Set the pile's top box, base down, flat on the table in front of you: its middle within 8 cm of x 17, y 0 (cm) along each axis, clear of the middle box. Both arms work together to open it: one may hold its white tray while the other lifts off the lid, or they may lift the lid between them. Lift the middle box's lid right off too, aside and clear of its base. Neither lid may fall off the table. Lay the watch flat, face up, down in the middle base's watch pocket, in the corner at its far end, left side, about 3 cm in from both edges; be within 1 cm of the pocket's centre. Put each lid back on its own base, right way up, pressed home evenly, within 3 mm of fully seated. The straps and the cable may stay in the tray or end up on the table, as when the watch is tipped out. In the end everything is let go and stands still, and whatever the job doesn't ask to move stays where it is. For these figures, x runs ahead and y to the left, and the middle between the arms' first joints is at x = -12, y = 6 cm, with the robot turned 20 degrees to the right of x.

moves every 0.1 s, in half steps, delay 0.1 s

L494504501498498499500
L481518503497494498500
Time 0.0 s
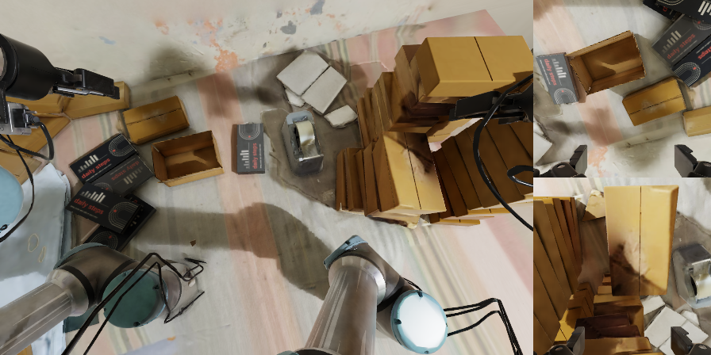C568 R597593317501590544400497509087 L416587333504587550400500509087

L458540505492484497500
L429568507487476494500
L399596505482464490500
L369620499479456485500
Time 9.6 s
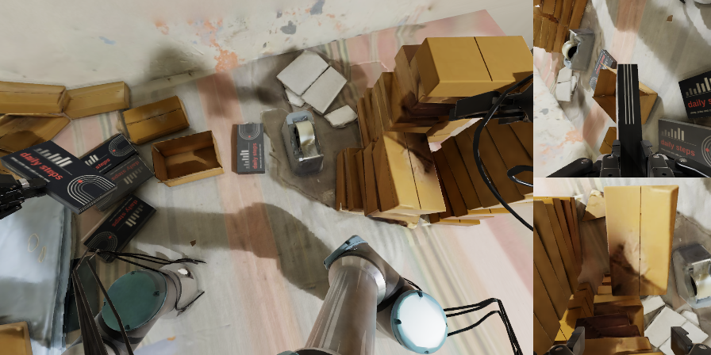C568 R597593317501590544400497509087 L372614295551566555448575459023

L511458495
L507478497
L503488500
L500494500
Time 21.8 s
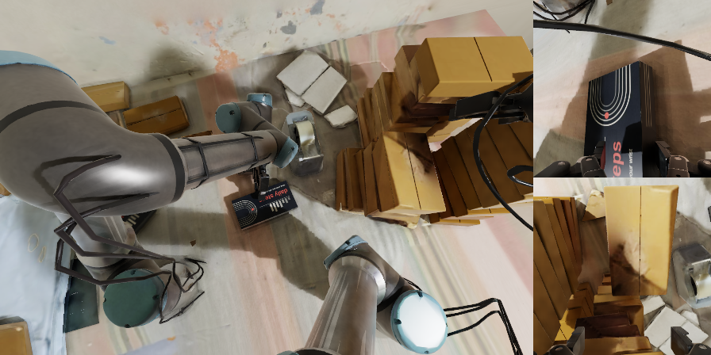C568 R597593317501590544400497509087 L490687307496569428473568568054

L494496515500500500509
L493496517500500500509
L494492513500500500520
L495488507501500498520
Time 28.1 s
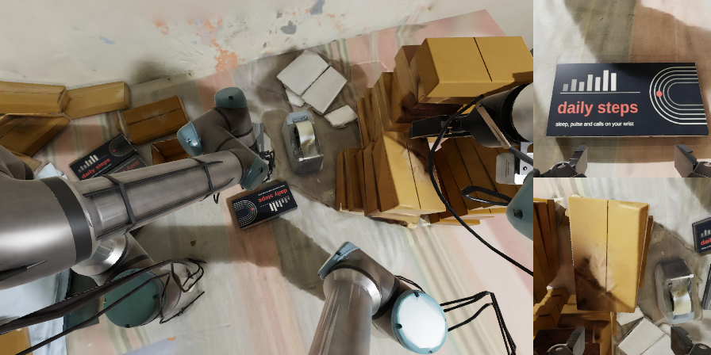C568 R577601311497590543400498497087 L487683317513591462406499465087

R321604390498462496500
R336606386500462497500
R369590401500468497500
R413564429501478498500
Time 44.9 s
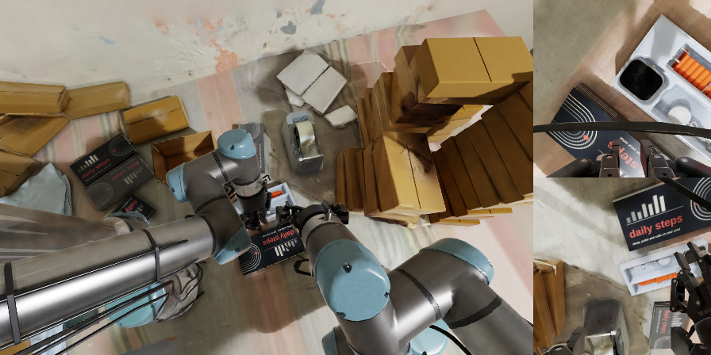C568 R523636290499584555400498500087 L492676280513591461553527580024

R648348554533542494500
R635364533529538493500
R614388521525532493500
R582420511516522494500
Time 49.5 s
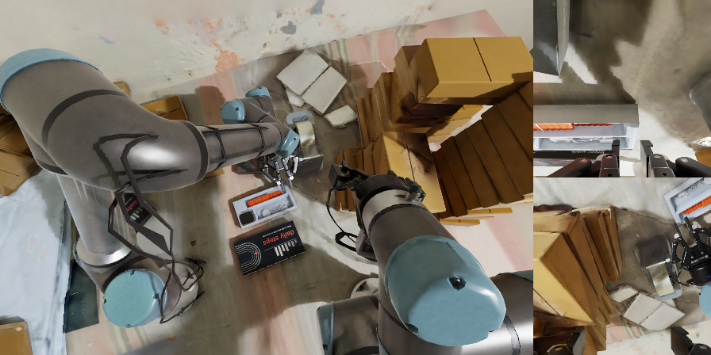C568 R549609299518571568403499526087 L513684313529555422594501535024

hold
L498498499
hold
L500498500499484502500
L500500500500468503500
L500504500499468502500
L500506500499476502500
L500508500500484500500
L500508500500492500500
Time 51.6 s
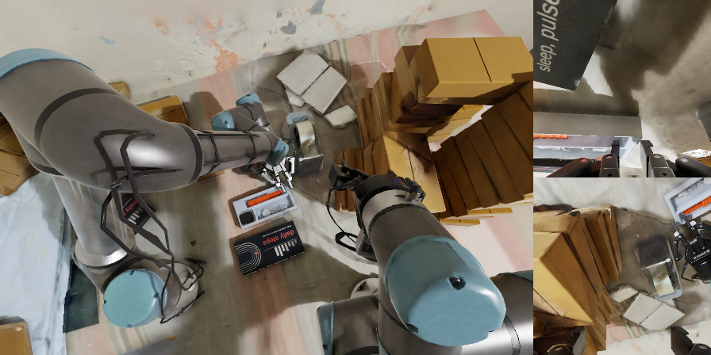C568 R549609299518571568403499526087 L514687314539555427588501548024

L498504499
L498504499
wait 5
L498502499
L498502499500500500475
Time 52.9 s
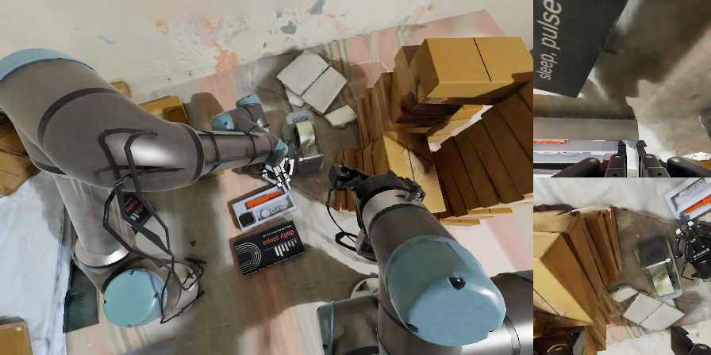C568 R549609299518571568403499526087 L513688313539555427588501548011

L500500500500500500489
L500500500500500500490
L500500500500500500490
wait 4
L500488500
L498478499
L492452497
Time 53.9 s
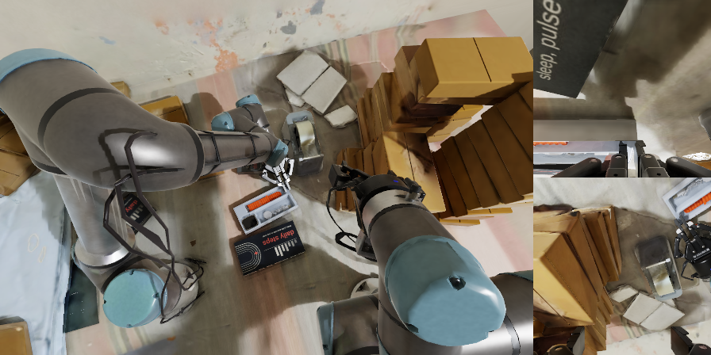C568 R549609299518571568403499526087 L513688313539555426588501548010

L485426497
L461406493513500506490
L438394488525502513490
L444414490524502514490
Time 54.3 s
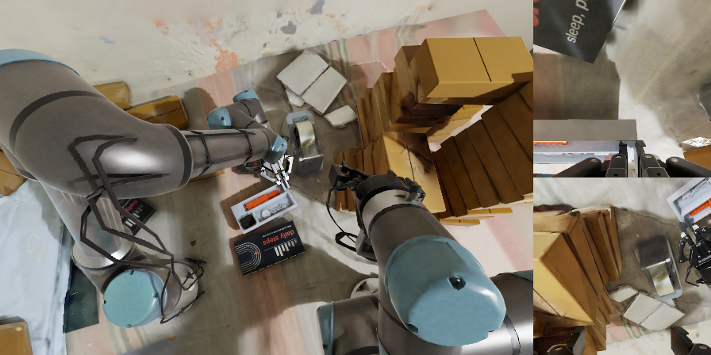C568 R549609299518571568403499526087 L511681313539556427588501548010

L455440491519500511490
L475464495513500506490
L488482496508500503490
L495490497
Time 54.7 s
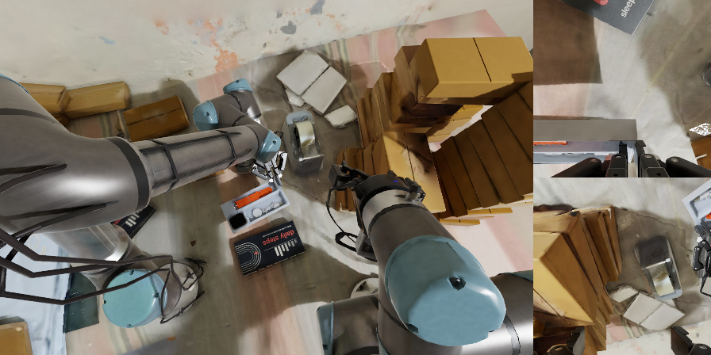C568 R549609299518571568403499526087 L506672312536564432588502548010

L498494499
L500496500
hold
hold
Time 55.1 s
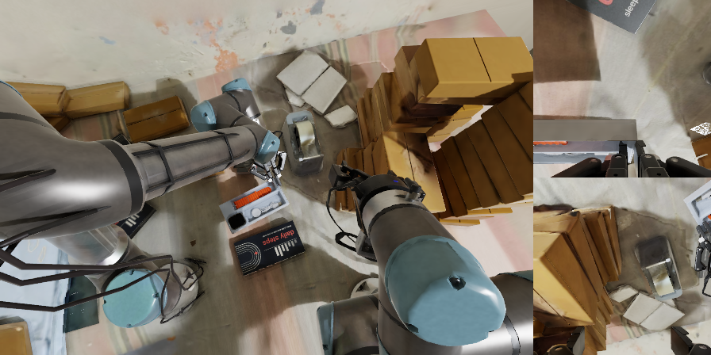C568 R549609299518571568403499526087 L505672312535565433588501548010

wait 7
L497500498499500502490
L490500493500498507490
L479500485500496517490
L464500475502494528490
L446500465504492539490
L429500458509488550490
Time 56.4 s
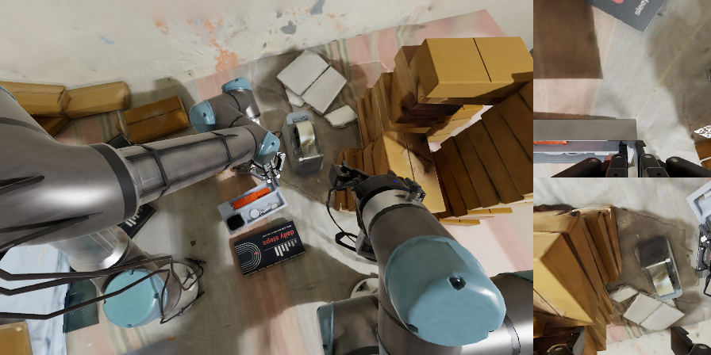C568 R549609299518571568403499526087 L503671310532568434587506549010

L414500455512484560490
L398500454516480567490
L384498456522476574490
L374498461528472575490
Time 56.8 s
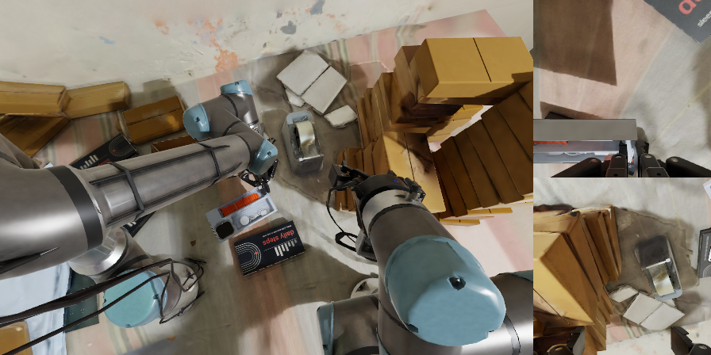C568 R549609299518571568403499526087 L494671305519577439581523554010

L365496467536466578490
L357494474541462577490
L353494483548460575490
L352492492553456571490
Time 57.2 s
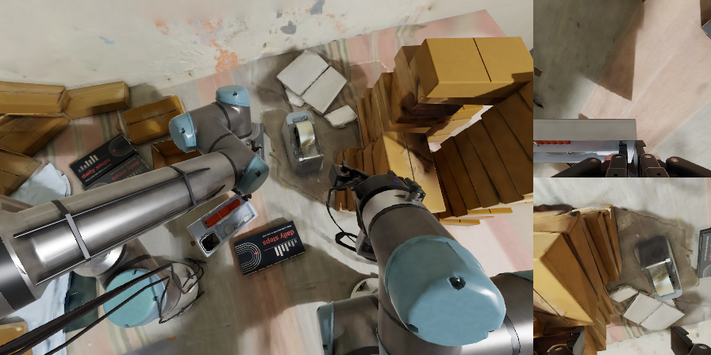C568 R549609299518571568403499526087 L478670301500587451562538568010

L354490503559456566490
L358488511561454559490
L365486518564454552490
L375484525564456545490
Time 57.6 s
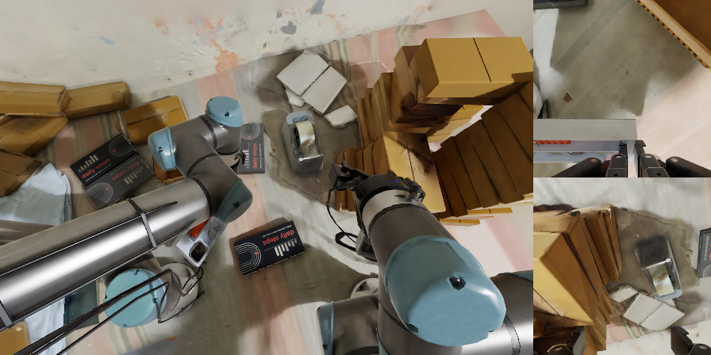C568 R549609299518571568403499526087 L461669301481594471538535586010

L386484530564458537490
L398484531560462532490
L412484532556466524490
L427486527548472519490
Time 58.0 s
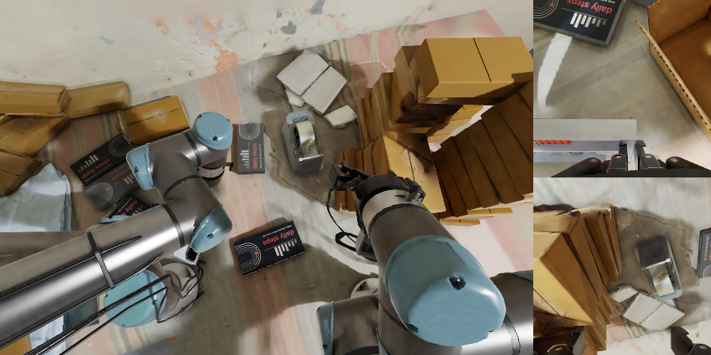C568 R549609299518571568403499526087 L447667304468594491517515597010

L442488523540478513490
L459492517528484509490
L473496511518490505490
L484500506509494504490
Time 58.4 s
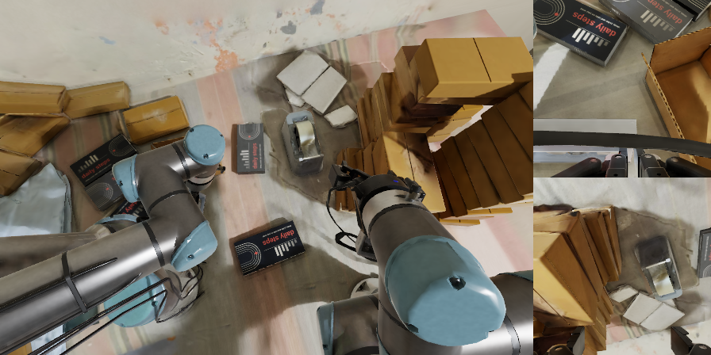C568 R549609299518571568403499526087 L440665307463593504507498600010

L489502502505496503490
L493502500
L496502499
L497502498
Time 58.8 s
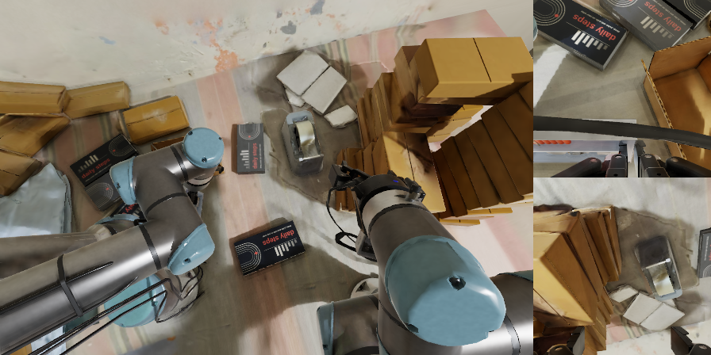C568 R549609299518571568403499526087 L439665308461592507505495600010

hold
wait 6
L507510500501500513490
L514518500502500526490
L517520500501500530490
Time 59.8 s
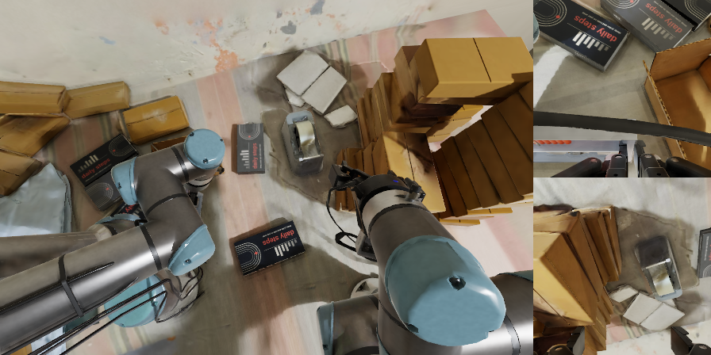C568 R549609299518571568403499526087 L438665308459591506504495600010

L523520502501498537490
L526520501501498540490
L526518501501498540490
L529516501503498541490
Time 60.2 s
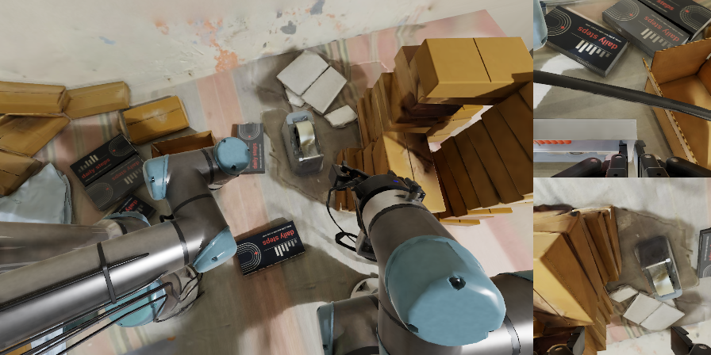C568 R549609299518571568403499526087 L440668308446584506504495600010

L529514501503498541490
L527510499503498541490
L523508502502498533490
L522506500503498531490
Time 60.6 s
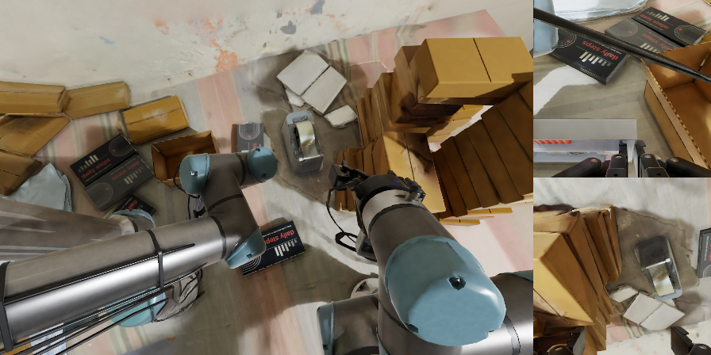C568 R549609299518571568403499526087 L443670307432573506504495600010

L520506502502498528490
L519504501502500528490
L519504501502500526490
L517504500502500526490
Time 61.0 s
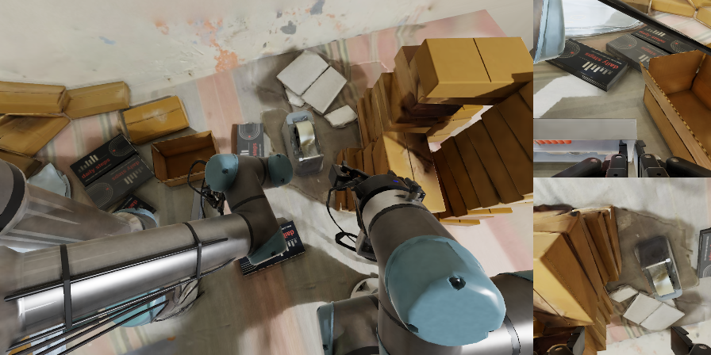C568 R549609299518571568403499526087 L445671307424564507504495600010

L517504500501500523490
L516504501501498523490
L514502500501498520490
L512502501501498516490
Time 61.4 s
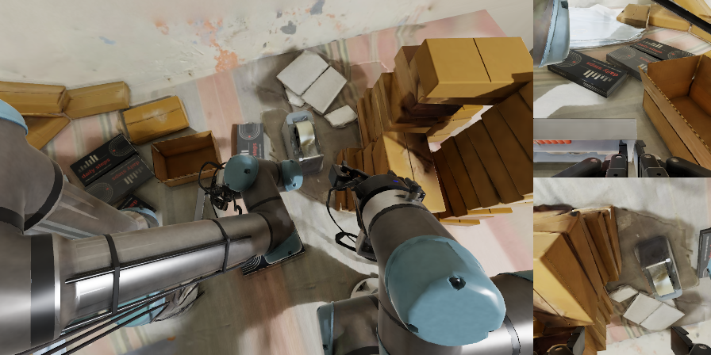C568 R549609299518571568403499526087 L447671307417556507505495600010

L512502501501500513490
L510502502501500513490
L510502502501500513490
L510502502501500513490
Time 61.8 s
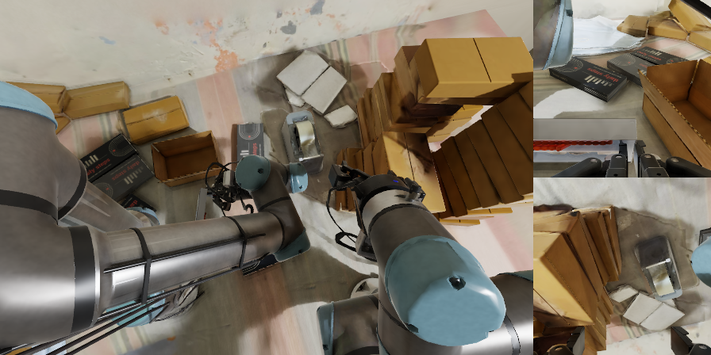C568 R549609299518571568403499526087 L448671307414551507505495600010

L509502501501500513490
L510502500501500513490
L509502501500500510490
L509502501500498510490
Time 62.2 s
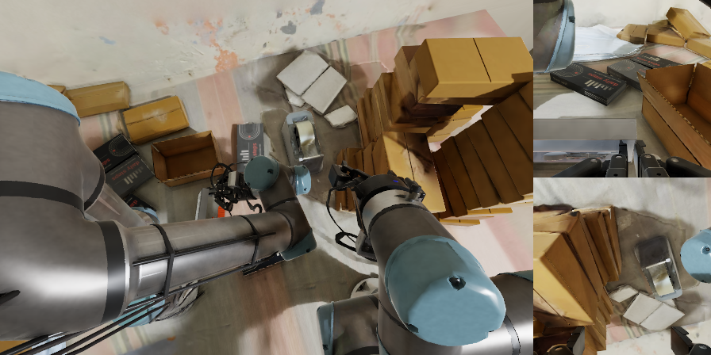C568 R549609299518571568403499526087 L449672307411546507505495600010

L509502501500498510490
L509502501500498510490
L510504500500498510490
L510504500499500512490
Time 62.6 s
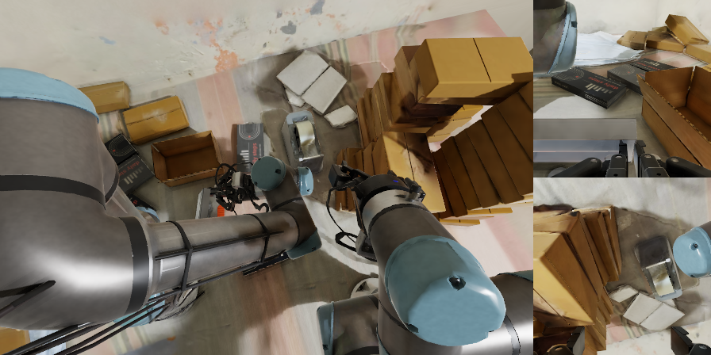C568 R549609299518571568403499526087 L450672307409542506504495600010

L508502499500500510490
L507502500500500507490
L504500501
L504500501
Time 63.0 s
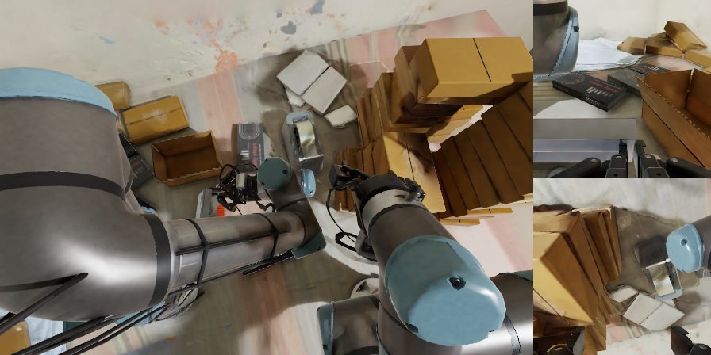C568 R549609299518571568403499526087 L450672307408538506505495600010

hold
hold
hold
hold
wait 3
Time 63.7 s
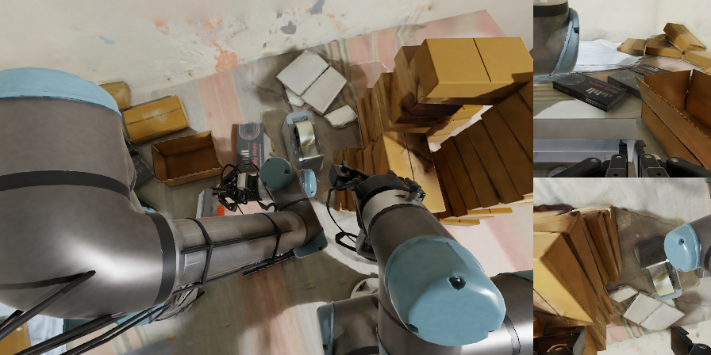C568 R549609299518571568403499526087 L451672307407537506505495600010

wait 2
L496490499500500493490
L493480500499500487490
L484468501499502473490
L476460500498502457490
L470460501498502447490
L466462500498502440490
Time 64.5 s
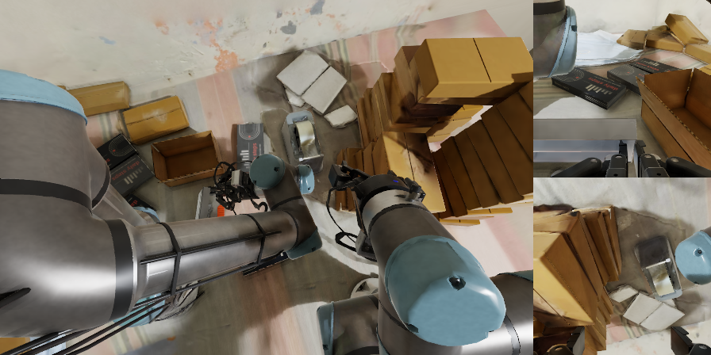C568 R549609299518571568403499526087 L450669307412546506505495600010

L463468501497504437490
L460474501497504434490
L466480500497504444490
L470486501498502454490
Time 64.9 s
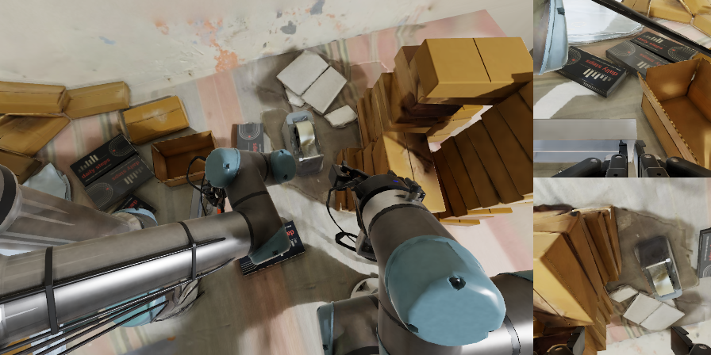C568 R549609299518571568403499526087 L446665308426567507504495600010

L477490501498502464490
L482492502499502473490
L484494501500502476490
L487494501499500480490
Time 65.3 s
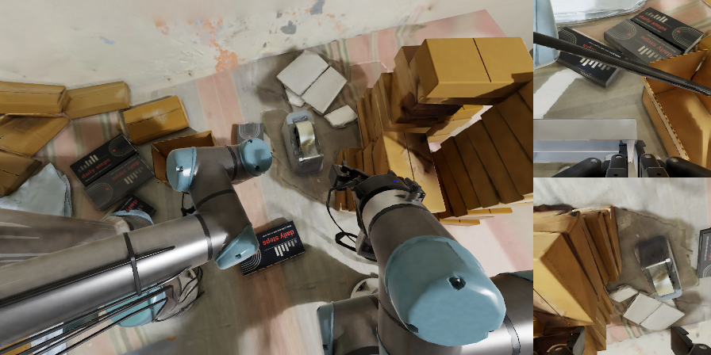C568 R549609299518571568403499526087 L443663308439579507505495600010

L488496499500500483490
L488496499500500486490
L490498500500500486490
L490498500499500487490
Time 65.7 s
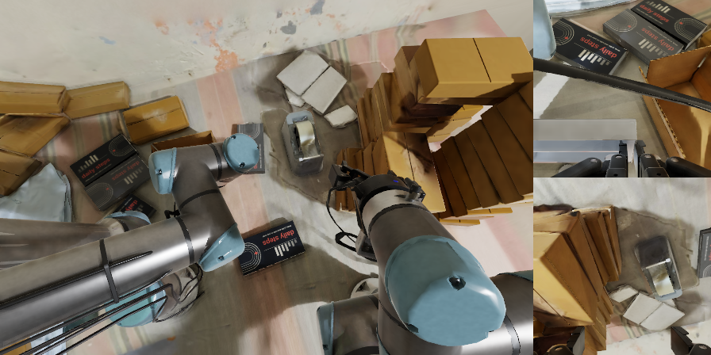C568 R549609299518571568403499526087 L442663308445583507504495600010

L490498500499500487490
L490498500499500487490
L490498500499502487490
L490498500499502487490
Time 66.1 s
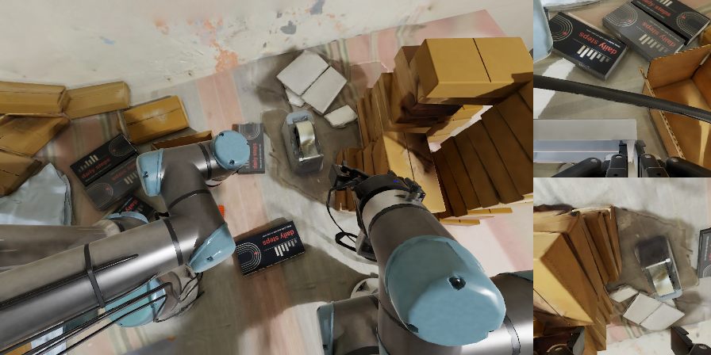C568 R549609299518571568403499526087 L441662308449586507504495600010

L491500499499502487490
L491500499499500487490
L493500500501500488490
L492498501501500488490
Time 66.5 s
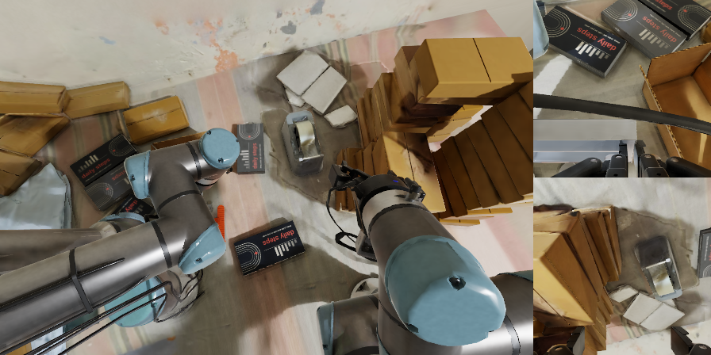C568 R549609299518571568403499526087 L440662308454589507505495600010

L493498500500500493490
L494500501
L496500499
hold
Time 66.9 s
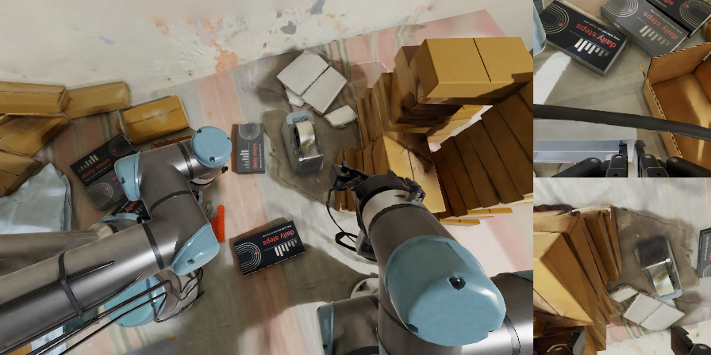C568 R549609299518571568403499526087 L439662308457590507505495600010

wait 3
L500502500498500499490
L505504496494504498490
L516506491485508497490
L526508487476512496490
